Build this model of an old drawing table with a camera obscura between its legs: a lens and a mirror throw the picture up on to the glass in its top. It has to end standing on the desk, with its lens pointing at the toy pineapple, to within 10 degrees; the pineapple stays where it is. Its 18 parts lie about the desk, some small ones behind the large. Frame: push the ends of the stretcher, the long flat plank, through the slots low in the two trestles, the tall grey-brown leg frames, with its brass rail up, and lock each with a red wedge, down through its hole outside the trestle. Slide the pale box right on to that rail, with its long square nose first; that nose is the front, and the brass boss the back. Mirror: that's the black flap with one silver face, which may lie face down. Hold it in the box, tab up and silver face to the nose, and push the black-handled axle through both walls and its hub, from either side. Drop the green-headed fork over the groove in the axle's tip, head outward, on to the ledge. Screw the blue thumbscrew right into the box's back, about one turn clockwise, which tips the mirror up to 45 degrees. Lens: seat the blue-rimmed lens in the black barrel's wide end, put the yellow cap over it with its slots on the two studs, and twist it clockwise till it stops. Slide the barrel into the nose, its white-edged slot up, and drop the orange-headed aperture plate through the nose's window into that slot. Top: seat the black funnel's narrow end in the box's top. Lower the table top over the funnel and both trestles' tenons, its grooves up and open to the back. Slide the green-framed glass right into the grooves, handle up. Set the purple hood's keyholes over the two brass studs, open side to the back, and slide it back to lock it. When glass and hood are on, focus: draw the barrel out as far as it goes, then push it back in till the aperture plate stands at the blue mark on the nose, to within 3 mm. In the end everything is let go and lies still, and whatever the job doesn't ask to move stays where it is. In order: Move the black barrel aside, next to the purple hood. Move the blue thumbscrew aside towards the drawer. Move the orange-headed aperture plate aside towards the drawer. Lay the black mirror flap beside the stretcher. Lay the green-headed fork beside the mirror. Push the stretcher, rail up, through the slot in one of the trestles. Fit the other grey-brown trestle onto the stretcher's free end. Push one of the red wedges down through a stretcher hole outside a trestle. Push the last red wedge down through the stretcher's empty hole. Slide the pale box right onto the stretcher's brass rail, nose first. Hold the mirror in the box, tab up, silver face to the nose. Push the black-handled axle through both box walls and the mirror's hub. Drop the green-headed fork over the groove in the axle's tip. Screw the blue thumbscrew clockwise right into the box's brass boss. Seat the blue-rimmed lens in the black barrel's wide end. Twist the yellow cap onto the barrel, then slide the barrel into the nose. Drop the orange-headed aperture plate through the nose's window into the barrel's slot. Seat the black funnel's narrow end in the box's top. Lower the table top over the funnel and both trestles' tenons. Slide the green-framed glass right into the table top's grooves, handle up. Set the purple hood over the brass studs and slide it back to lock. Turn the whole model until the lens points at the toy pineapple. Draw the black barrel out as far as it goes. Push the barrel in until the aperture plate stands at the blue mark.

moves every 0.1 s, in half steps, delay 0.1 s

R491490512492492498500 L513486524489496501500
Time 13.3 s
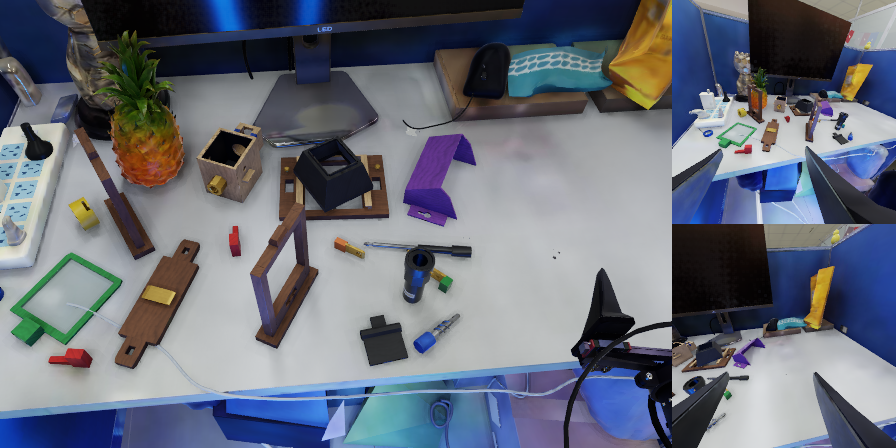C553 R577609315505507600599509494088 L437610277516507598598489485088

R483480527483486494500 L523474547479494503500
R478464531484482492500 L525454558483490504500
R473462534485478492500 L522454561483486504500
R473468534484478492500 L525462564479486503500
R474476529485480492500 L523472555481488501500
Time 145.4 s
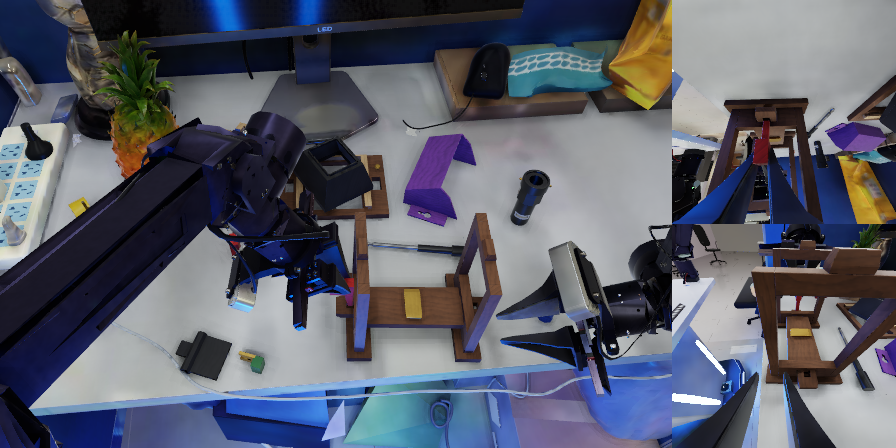C553 R549639316408538501502500600027 L507636328554584499502500600012

hold
L500504500
L500506500
L500508500
L500510500
L500510502
L500510500
L500506500
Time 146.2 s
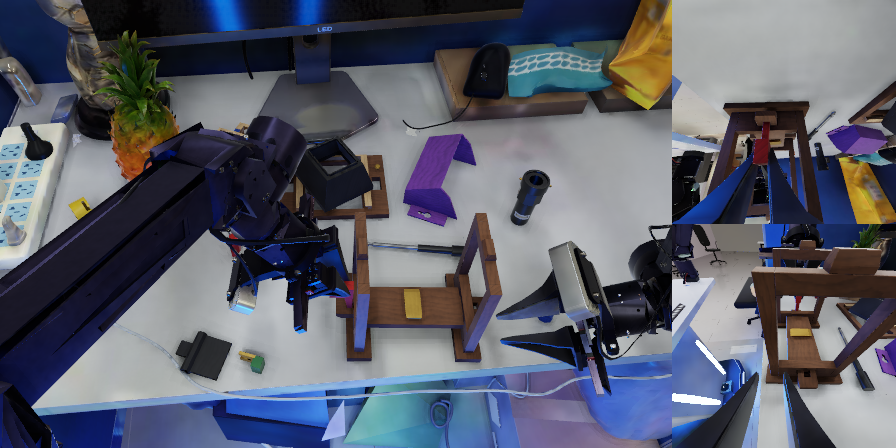C553 R549639316408538501502500600027 L507638328554584499502500600012

hold
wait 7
L500506500500500502490
L502512500
L502514500
L502518500
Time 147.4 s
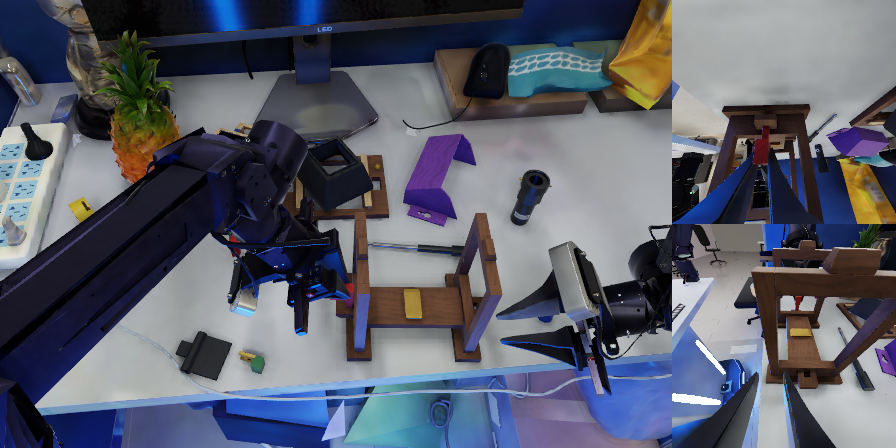C553 R549639316408538501502500600027 L507640328554584499502500600012

L502518500
L502518500
L500518500
L500516500
L500514500
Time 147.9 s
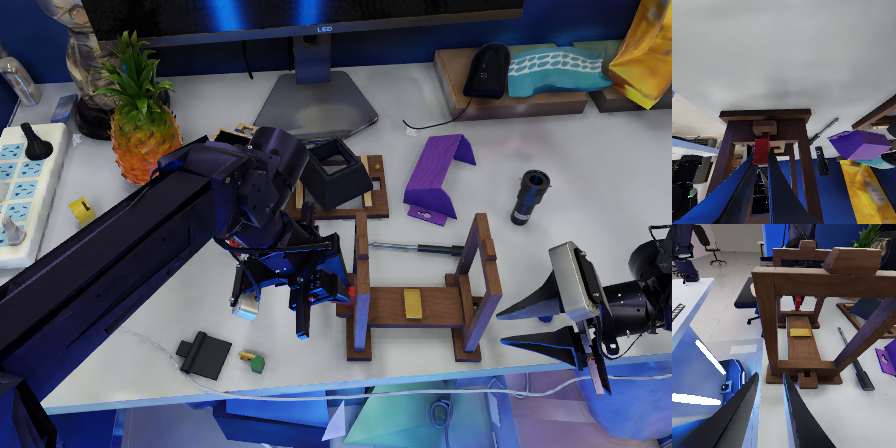C553 R549639316408538501502500600027 L507641328555584499502500600012

L500512500
L500512500
L498512500
L500512500
L500512500
L500510500
L500510500
L500510500
L498508500
L498508500
L500508500
L500508500
L498508500
L498508500
L498508500
L498508500
L498508500
R501490471494496490500 L500504500
R502480443491492479500 L500502500
R503478431488490474500 L500500500500500500490
R500480428487492472500 L500500500500500500514
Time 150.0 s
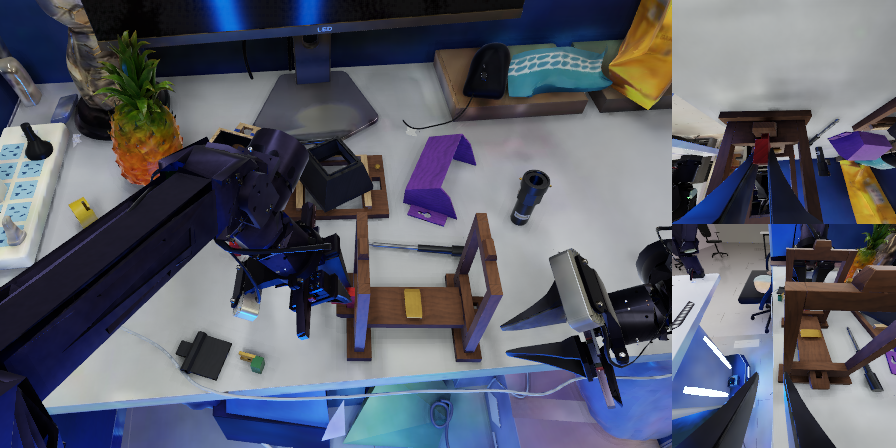C553 R549636309412547497498502600027 L507642328554584499502500600012

R498478425488496468500 L500500500500500500510
R499482440488498472500 L498500500500500500507
R494484443489502470500 L484462500503502497500
R490482435490504466500 L468432502
R492484450492504473500 L467432502
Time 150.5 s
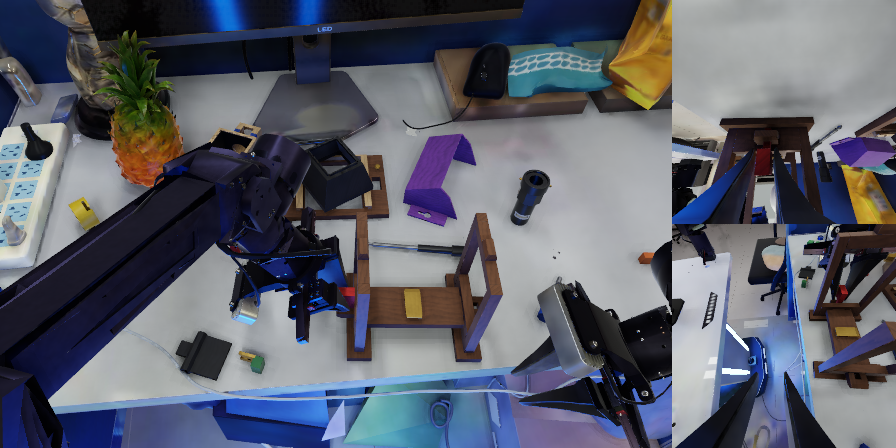C553 R547631293425566492496508600027 L505641328552585499502500600021

R487488453493510471500 L471440499514510503500
R480486448495514464500 L477448494522520510500
R472482449500522461500 L475444494529526516500
R467486459502530461500 L472446495531528516500
R462490472507536465500 L471450493530530518500
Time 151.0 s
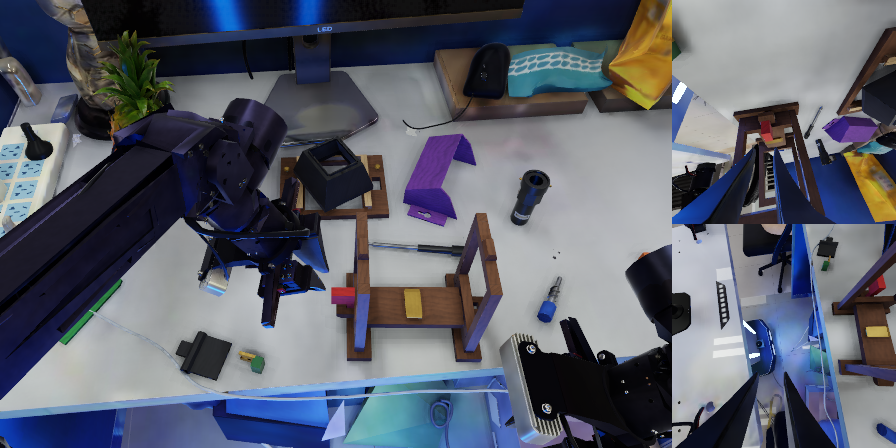C553 R541626280445583496504508600027 L499631328545589506516485598021

R459490483510542468500 L470450495530530520500
R453490498515546475500 L472448495529530522500
R447486507521548481500 L472450495529530522500
R441488514524548486500 L470450495529530522500
R437488519527550490500 L470448496527530523500
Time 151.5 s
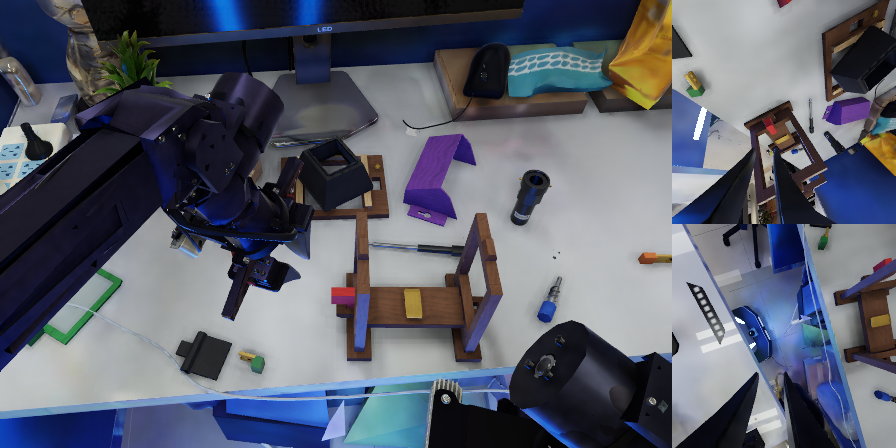C553 R530625274467593515528494596027 L493622327532593518541470586021

R436488525530548497500 L470448496527530525500
R435488527531546502500 L470448495527530525500
R434490533531544508500 L468446494527530525500
R431492534531544510500 L468448496524530527500
R432494539531542514500 L468450496524530529500
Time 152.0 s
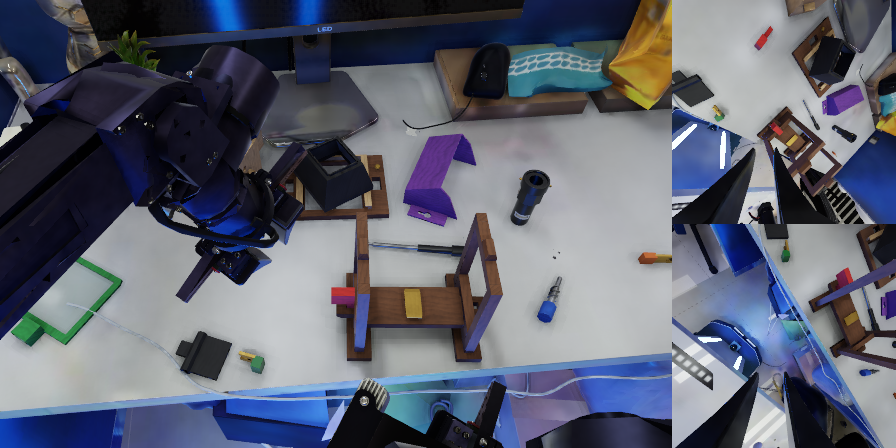C553 R517626278481589541555475580027 L487613327518594530565466568021

R431494542533540517500 L468448496523530531500
R434494547532540519500 L468446496523530531500
R434494549532538521500 L468448496521528532500
R437496552533536525500 L466448495521528532500
R439498553532536527500 L467446494520528534500
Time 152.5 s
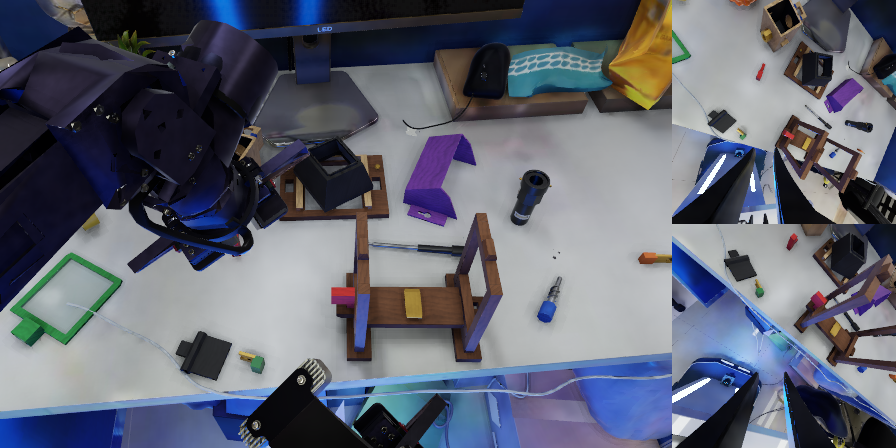C553 R503629286489577562576466556027 L481604326504591542585475546021

R440498557532534529500 L466444495520528534500
R442498559532534529500 L466446495518526535500
R442498564531532531500 L464448497515526537500
R446498565533532533500 L464446495515524537500
R448500567532530535500 L474460497513516524500
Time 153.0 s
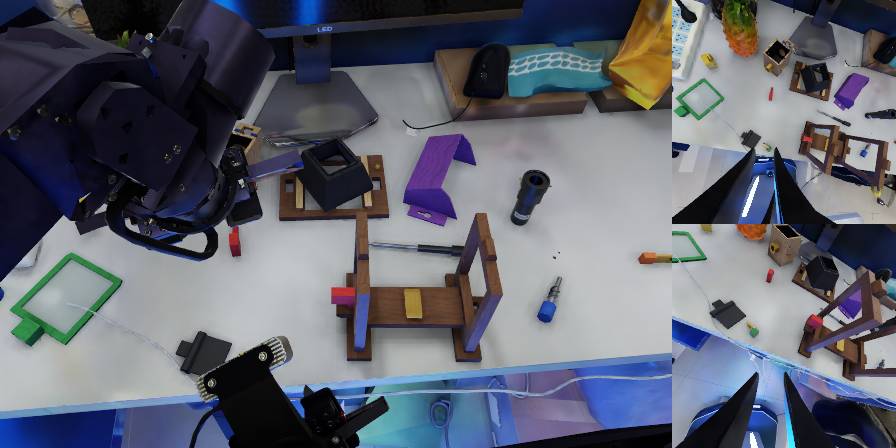C553 R491633297493562578591473530027 L474594325490584553597496525021

R452500568532530535500 L486474498508508510500
R453500571530528537500 L494486500
R457498574530528537500 L496488501
R458500574529528538500 L496488501
R462502575529528538500 L496488501
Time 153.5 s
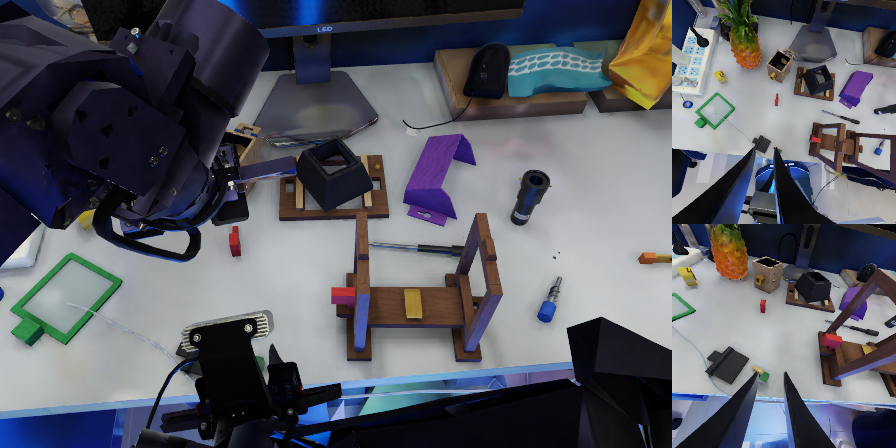C553 R481638312497547588599491508027 L473592324488583555598500521021

R477494550522518526500 L496490501
R481494551516510518500 L496494501
R475496560514506516500 L496496501
R474504568513506514500
R476506570508498508500
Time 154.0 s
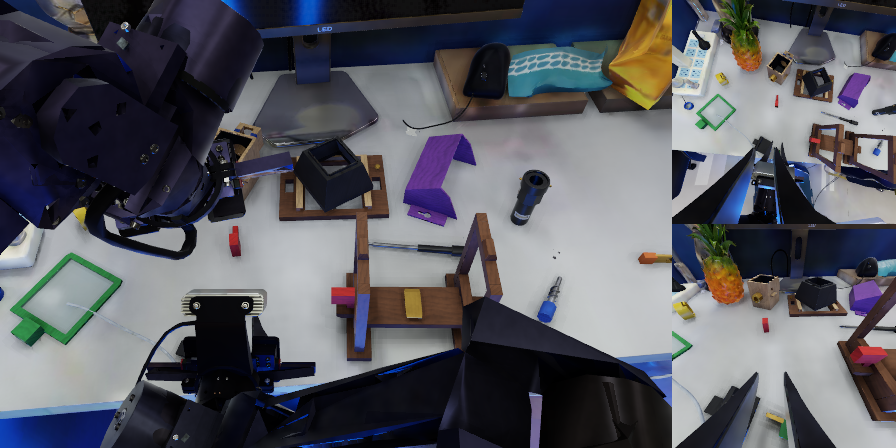C553 R475642327498538592600504500027 L472591325488582556598499522021

R474508570504490501500
R474510570502488499500
R481502549504492501500
R485500542504492501500
R484496537504492501500
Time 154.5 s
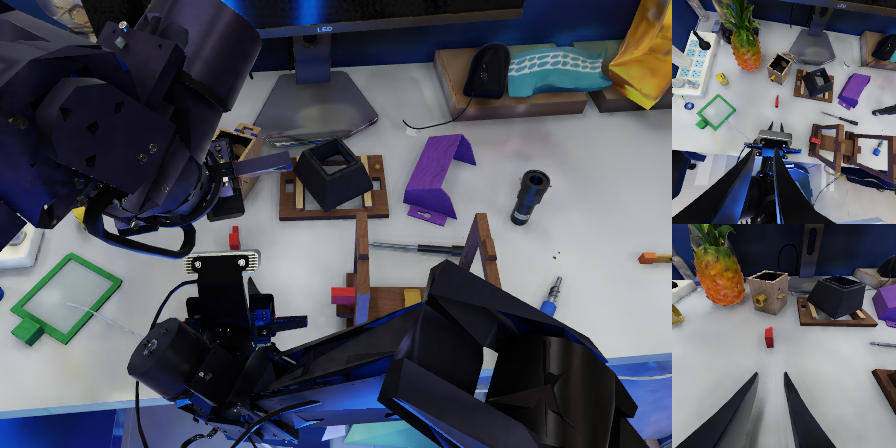C553 R471647337492539592600502508027 L472591325488582556598499522021

R488498538504494501500
R493496535504498501500
R493494527504498501500
R492492523
R495490521503498503500
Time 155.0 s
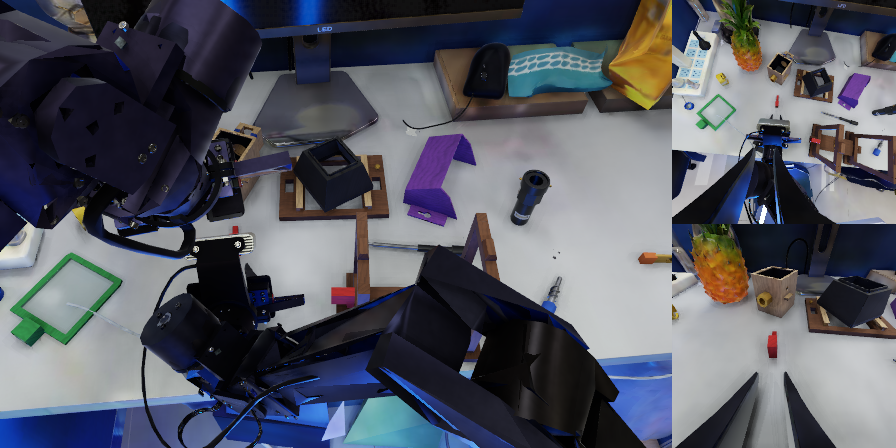C553 R470650344489541591599499513027 L472591325488582556598499522021

R495490521
R495490521
R493490521505500503500
R496488516505500503500
R497486512505502505500
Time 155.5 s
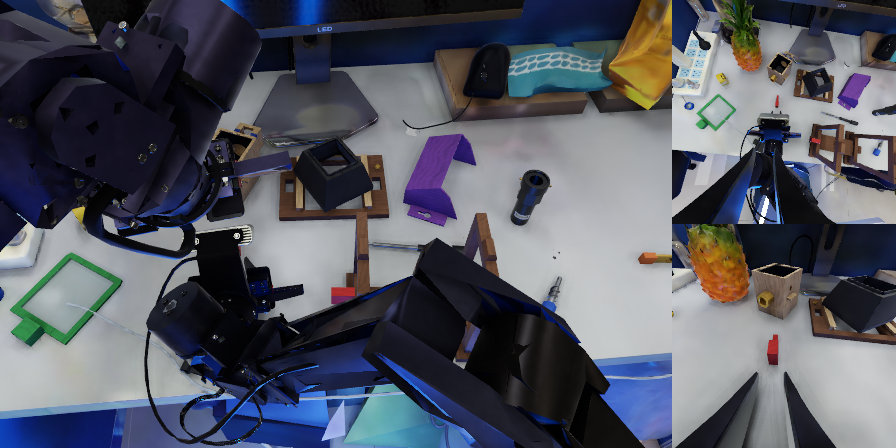C553 R470651347487541590599498515027 L472591325488582556598499522021

R496484507505502505500
R497484505505502505500
R499484506505502505500
R498486508505502505500
R499488506505502503500
R501490504
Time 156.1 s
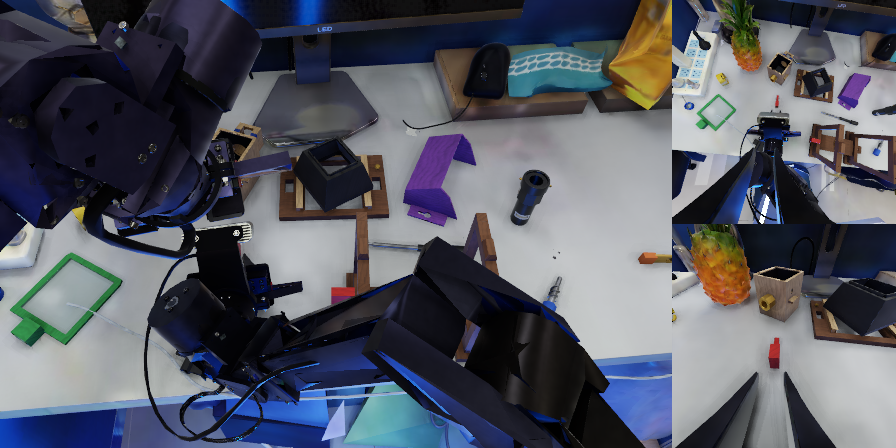C553 R469649348486540591599500515027 L472591325488582556598499522021

R501494502
R502496500
hold
hold
hold
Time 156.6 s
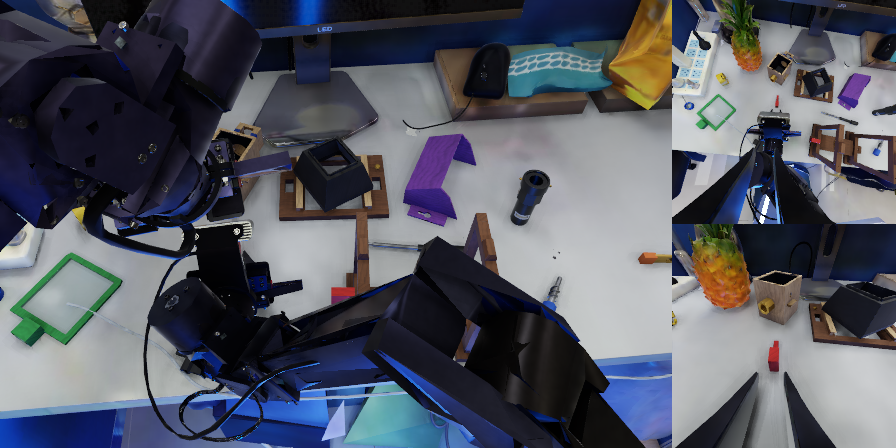C553 R469649348487539591599500514027 L472591325488582556598499522021

R499504512
R497508522
R496512526
R497516520
R496514517
R492510508
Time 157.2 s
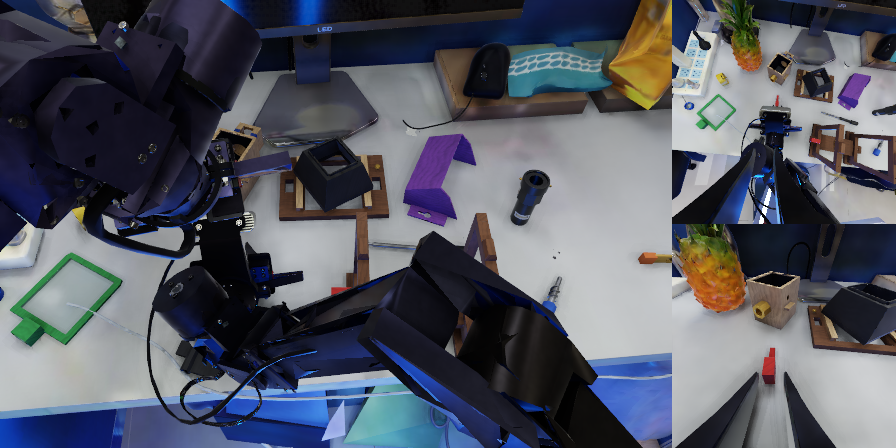C553 R469650353488538592599499513027 L472591325488582556598499522021

R494508509
R493510511
R494512515
R495512511
R497508505498498501474
